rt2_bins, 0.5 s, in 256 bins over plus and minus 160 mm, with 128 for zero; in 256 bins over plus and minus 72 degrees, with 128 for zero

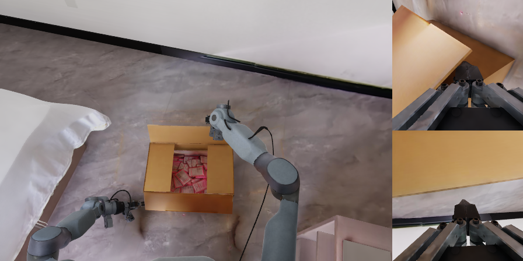R 783 -111 350, 51 10 -86, 5 99 14, 0. L 423 229 121, 22 -81 -55, 4 57 -82, 0. Camera 79 -37 1525, 48 1 -88, -2 -100 -2

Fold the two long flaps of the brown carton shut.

0 80 133 124 127 135 129 255 91 132 206 135 125 131 255
